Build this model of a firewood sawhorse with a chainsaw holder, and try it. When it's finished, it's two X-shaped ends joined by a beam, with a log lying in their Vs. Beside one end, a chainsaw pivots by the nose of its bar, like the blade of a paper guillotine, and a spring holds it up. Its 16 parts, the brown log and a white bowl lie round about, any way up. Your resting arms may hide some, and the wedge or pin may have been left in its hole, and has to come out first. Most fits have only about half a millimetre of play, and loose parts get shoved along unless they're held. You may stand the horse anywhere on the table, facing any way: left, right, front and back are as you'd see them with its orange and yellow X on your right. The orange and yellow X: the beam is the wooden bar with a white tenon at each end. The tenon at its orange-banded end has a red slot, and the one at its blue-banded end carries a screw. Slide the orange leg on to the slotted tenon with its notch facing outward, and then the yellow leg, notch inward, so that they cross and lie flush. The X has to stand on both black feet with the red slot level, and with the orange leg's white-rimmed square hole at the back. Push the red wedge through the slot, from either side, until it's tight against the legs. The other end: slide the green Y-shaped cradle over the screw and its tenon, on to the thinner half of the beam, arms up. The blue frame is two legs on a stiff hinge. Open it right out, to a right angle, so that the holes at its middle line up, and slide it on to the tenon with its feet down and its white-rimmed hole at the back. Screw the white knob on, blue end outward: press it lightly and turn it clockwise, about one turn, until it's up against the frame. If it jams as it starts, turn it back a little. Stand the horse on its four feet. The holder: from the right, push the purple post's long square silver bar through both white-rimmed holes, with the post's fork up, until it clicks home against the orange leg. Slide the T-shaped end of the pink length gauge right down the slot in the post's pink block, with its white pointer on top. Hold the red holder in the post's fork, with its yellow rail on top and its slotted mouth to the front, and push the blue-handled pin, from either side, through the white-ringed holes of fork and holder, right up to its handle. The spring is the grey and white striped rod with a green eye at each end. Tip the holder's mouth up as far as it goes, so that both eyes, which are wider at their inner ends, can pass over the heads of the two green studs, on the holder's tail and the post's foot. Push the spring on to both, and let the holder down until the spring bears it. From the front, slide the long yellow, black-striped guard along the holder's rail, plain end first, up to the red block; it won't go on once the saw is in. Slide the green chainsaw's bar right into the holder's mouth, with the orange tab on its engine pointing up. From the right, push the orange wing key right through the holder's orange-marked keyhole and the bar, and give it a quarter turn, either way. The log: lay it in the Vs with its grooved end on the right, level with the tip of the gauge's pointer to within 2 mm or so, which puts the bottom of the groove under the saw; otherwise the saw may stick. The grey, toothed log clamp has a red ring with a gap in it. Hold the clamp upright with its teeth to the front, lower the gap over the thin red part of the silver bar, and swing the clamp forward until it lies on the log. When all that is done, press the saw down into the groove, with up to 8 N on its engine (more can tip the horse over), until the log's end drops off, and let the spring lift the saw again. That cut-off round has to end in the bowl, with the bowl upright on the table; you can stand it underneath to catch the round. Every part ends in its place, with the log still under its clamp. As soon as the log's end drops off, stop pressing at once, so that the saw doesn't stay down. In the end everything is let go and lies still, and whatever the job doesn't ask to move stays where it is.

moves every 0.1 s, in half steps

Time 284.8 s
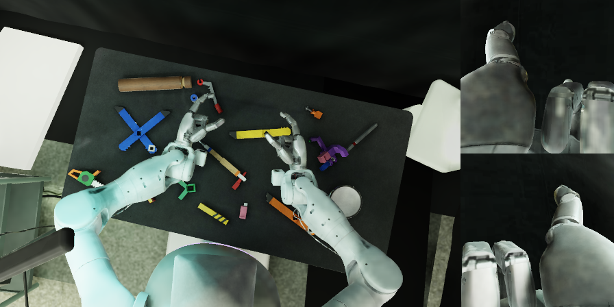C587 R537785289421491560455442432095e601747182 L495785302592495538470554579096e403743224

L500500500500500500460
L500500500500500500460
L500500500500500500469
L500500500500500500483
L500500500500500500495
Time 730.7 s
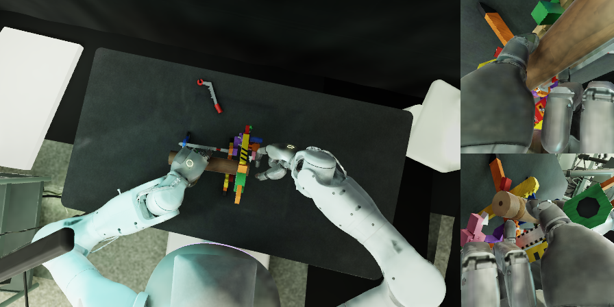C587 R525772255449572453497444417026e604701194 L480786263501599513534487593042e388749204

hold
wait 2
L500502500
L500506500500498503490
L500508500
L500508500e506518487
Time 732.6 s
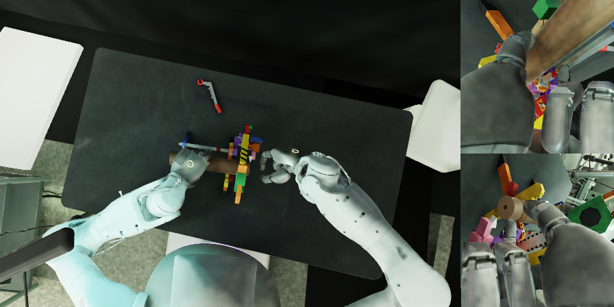C587 R529773253450575456495447415020e607701190 L480783262500599514533487594051e391753203

R507502495 L501476498500502500500
R508502496 L503474500
R507502498501502498500 L503480500
R505500497 L502480504500502503500
R505502497503500500500 L502476510502504504500
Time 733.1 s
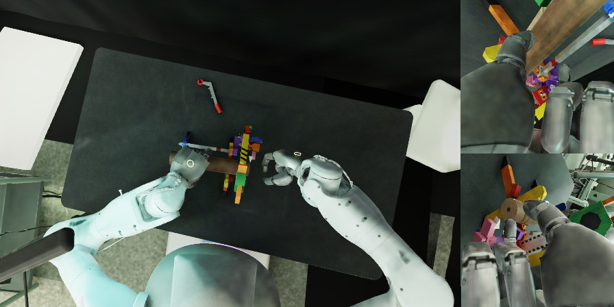C587 R530774252451576458493448415020e608701188 L480776263499599514535487593051e393753205

R505502497504500498500e501488496 L504474511500506503500
R505502497e500486497 L504476508500506503500
R505500497 L504476511
R505500497501500498500 L504476511500504503500
R505502497 L504476511499506504500
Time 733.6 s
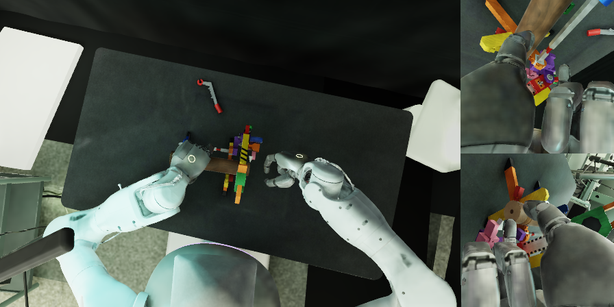C587 R532774251452577459493450414020e608700187 L481770266497599515538487591051e394751209

R505502497501502498500 L504478508
R513502493505502497500 L506486515502506504481e497470526
R520504491507502495500 L508492522504508508481e495458535
R513504493 L503494515502506504494
R515504491505502497500 L506500515500506503500
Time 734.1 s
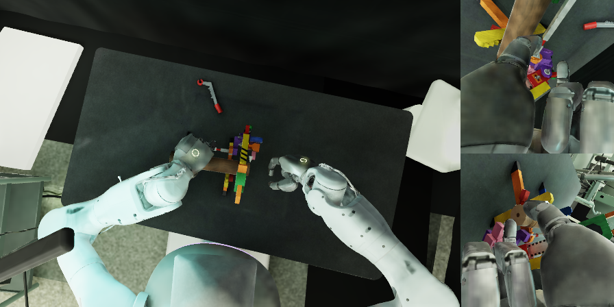C587 R535775249453580463490453412020e611701182 L483767270493598516545488589034e395744216

R520506488508502496500 L505504522502508507500
R523506488507502495500 L507504523502510507500e500464526
R523504488507502495500 L507508523502510507500e499460527
R523506488507502495500 L506510525502508507500
R524506486507502495500 L507512523502508507500
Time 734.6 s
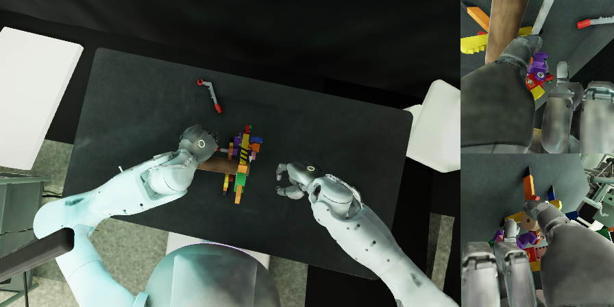C587 R541776245457585469486460409020e614702174 L484769277488597519552490585034e396738222

R524506486508502496500 L508512522502508507500
R523506488508504496500e508500471 L507512521502508507500e504468521
R521506486507504495500e507498472 L508514519501508506500e504464521
R520506488507502495500 L505512522502508507500
R523508488507502495500 L507514521502508507500
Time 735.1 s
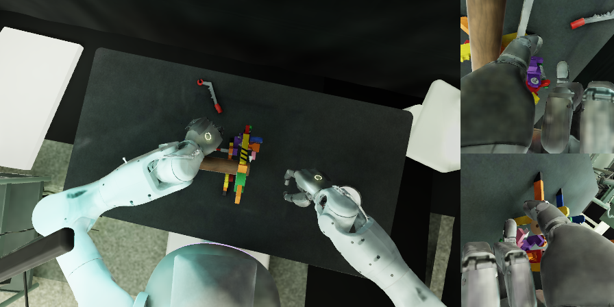C587 R547778242460588475483466408020e616703167 L486772282483596522559492581034e398732227

R523508488507502495500 L508514519501508506500
R521508486507502495500 L508514519502508504500
R521508486507502495500 L507514521503508505500e509472518
R523510488507502495500 L507516521502510507500e512466520
R523510488505502497500 L507512523502508507500
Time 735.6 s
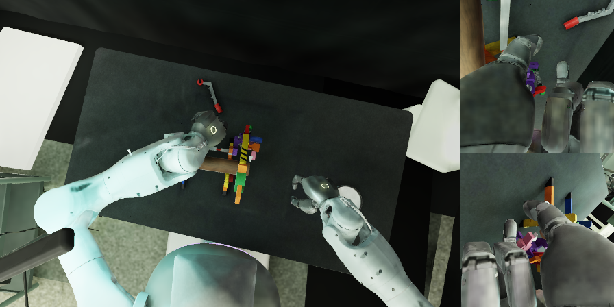C587 R554781238464591482479473406020e617708156 L488777289479595525566495575034e402727231

R521510486507502498500 L507514521501508506500
R521510486508502496500 L508514519501508506500
R521508486507502495500 L508514519502508507500
R521508486507502495500 L508516519502508507500e517472517
R512506492 L504508511e510472513
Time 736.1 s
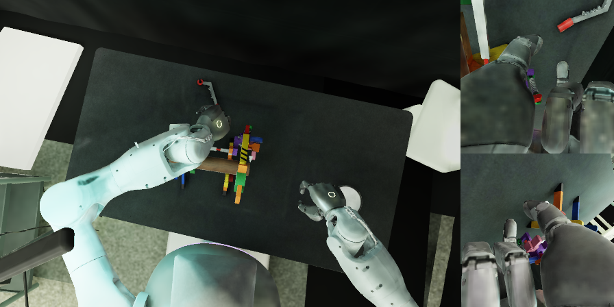C587 R559783234467594489477480405020e617714146 L490781294475593528571498570034e407723235

R512506492503502500500 L504506514502504501500
R517510488505502497500 L506516518502508504500
R511508493 L504510508500506503500
R512506492503502497500 L505510509500504503500e512480510
R518510487505502497500 L505516517501506506500e520476513
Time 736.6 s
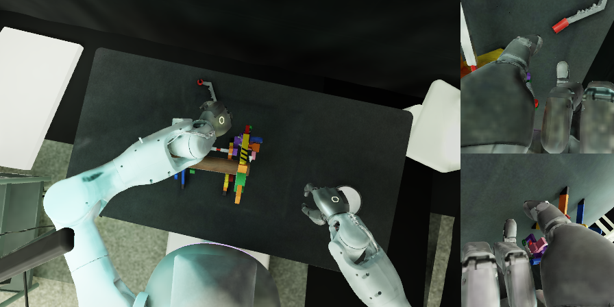C587 R563785232470595493474485405020e616717140 L491784298474592530574499567034e410720237

R520512485505502497500 L506516518501506506500
R520512488507502495500 L506520515502506504500
R520512488507502495500 L506520515502508504500
R520512485505502497500 L506522515501508506500e524484512
R521512486505502497500 L506522512501506506500e524482512
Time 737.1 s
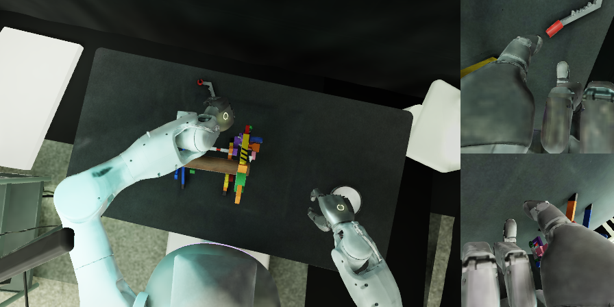C587 R569788228474596499472491404020e613722130 L492790302471590533578502562034e416718239

R520512488508502496500 L504520514502504504500
R511506493 L502512507
R511508493503500497500 L503514505500504503500
R517512488505500497500 L504522508e521490506
R520514488505502497500 L504526508500504503500e522490508
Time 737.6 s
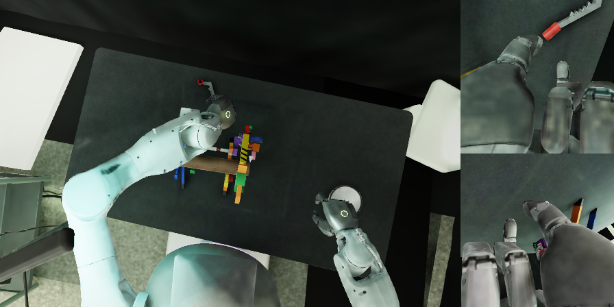C587 R573791226477597504471497404020e610724123 L493795305470589534580504560034e420717241

R520514488505504497500e492492481 L504522511502504504500
R520512488507502495500 L504526508500504503500
R521514486507502495500 L503528505
R521514486505502497500 L502528504500504503500
R518516487505502497500e496484489 L502526504e522496505
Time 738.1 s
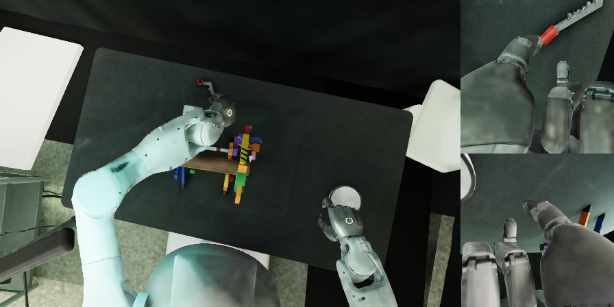C587 R579794223480598510469503405020e607723118 L493801307469588536581505558034e424719241

R518516487505502497500e501480493 L503526505e522496505
R518516487504502495500 L504524508502504501500
R511508493 L502516501
R512508492504500498500 L502516501
R519512489507500495500e500482497 L502524504
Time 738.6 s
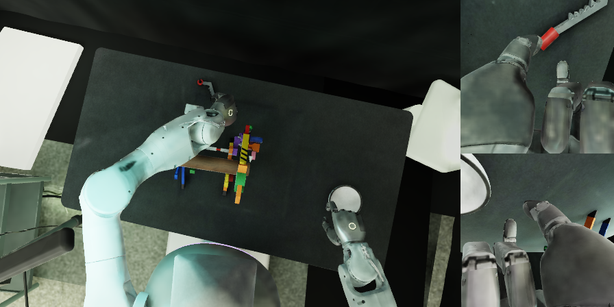C587 R583798220484598515468509406020e606720116 L494807309469588537582505556034e429720242

R520516488505502497500e504476501 L502528501500502503500
R517516488505502497500 L503526503e523504500
R509508492 L502516501e519496502
R509508492503500497500 L502512504500502500500
R513510493505500497500e505484507 L502518504499502502500
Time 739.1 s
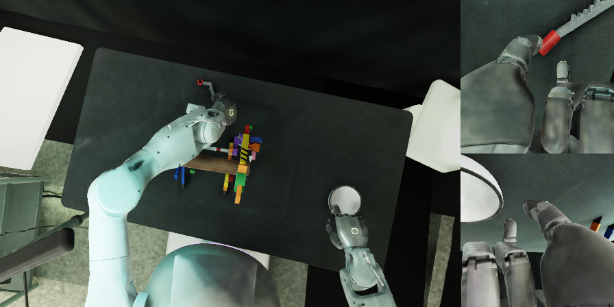C587 R587801217487597520467515407020e606717115 L494812310468587538583506555034e433722242

R512510492e508480509 L503518500
R511510493501502498500 L500508500
R511508493503502497500
R511508493
R509508495503500497500e505486509
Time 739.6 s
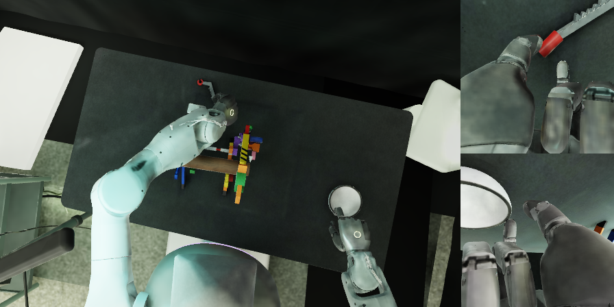C587 R590803216490597522466517408020e607715116 L494814310468587537583507555034e435723242

R507506495e508484512
R505506494503500500500
R507506495
R507506495501500498500
R505504497
